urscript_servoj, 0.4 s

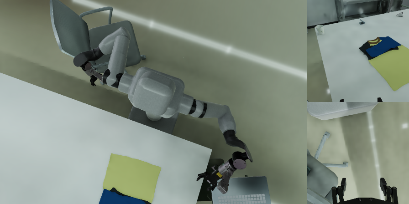R joints -76 13 56 -111 -32 -36 63, -39 -487 -6, 12 11 -99, 98 -19 9, 71. L joints 21 40 -55 -119 -12 58 -72, 361 426 268, 75 -35 -56, -40 -92 3, 71. Camera 198 63 1367, -16 -6 -99, -34 94 0
servoj([-1.3231, 0.2262, 0.9783, -1.9430, -0.5549, -0.6274, 1.1019]) # right
rq_move(0) # right
servoj([0.3722, 0.7059, -0.9599, -2.0702, -0.2021, 1.0091, -1.2644]) # left
rq_move(0) # left

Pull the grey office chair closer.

servoj([-1.3684, 0.2350, 0.9328, -1.9274, -0.6662, -0.7364, 1.1350]) # right
